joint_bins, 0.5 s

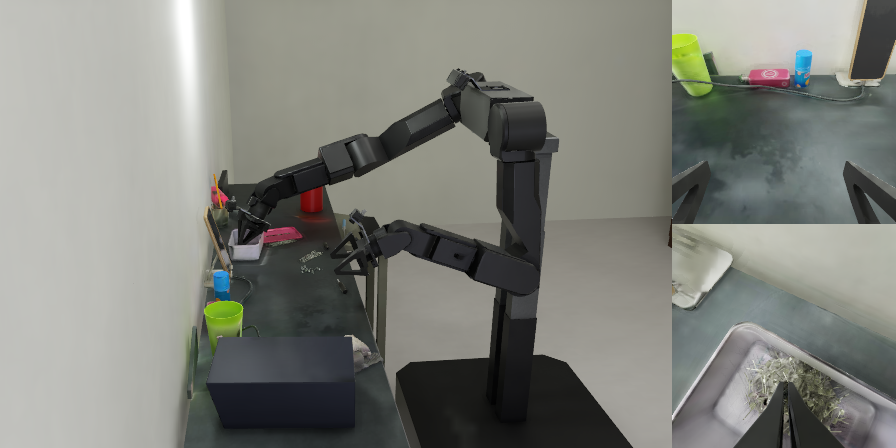R joints -59 11 53 -27 -47 14 43, 687 -146 38, 48 24 -84, 45 -89 0, 3. L joints -2 -5 1 113 4 1 -43, 438 234 128, 92 2 -39, 1 -100 -2, 99. Camera 586 1792 799, -9 -94 -34, -100 9 0

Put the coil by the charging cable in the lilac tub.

128 128 128 127 128 127 129 36 128 128 128 128 128 128 128 253
